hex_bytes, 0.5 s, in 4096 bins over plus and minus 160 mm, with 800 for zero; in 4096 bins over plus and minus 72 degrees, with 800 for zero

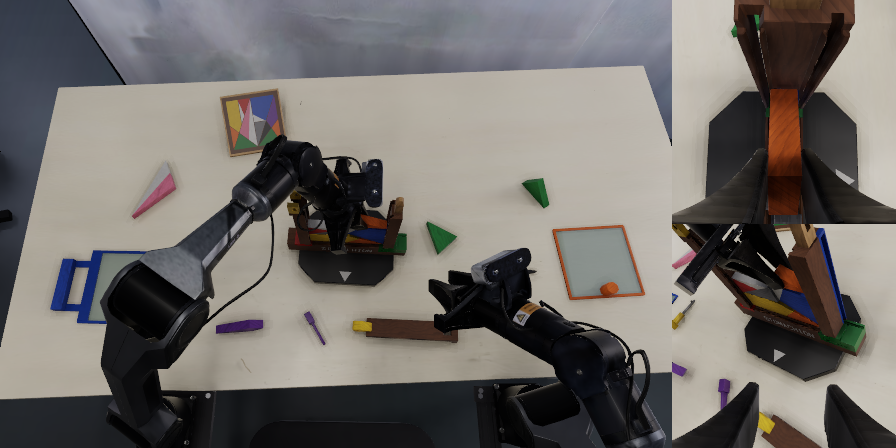R 158 683 177, -55 63 54, 83 36 42, 33. L 36 760 312, 47 88 -2, -6 1 -100, 15. Camera 907, -1 93 37, 100 1 0

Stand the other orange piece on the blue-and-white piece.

800800800800800800A807FB8037FA800800800FFF
